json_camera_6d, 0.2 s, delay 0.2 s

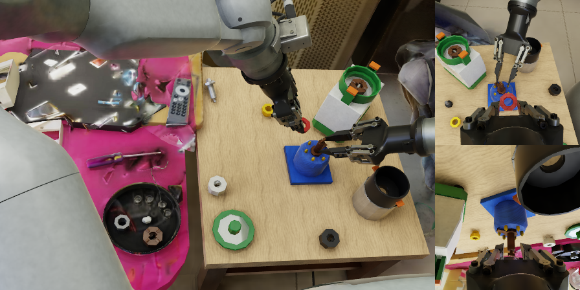R 212 1 944, -81 8 59, -31 79 -53, 28. L 146 -40 846, 42 44 79, 6 86 -51, 29. Camera 869, 14 -51 -85
{"right": {"position": [0.212, 0.001, 0.944], "rotation": [0.505, 0.606, 0.614, -0.307, 0.792, -0.528], "gripper": 0.028}, "left": {"position": [0.146, -0.040, 0.846], "rotation": [0.905, -0.258, -0.338, 0.056, 0.861, -0.506], "gripper": 0.029}}

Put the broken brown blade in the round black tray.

{"right": {"position": [0.205, 0.000, 0.948], "rotation": [0.504, 0.606, 0.616, -0.309, 0.792, -0.526], "gripper": 0.028}, "left": {"position": [0.146, -0.039, 0.846], "rotation": [0.905, -0.257, -0.339, 0.056, 0.861, -0.505], "gripper": 0.000}}
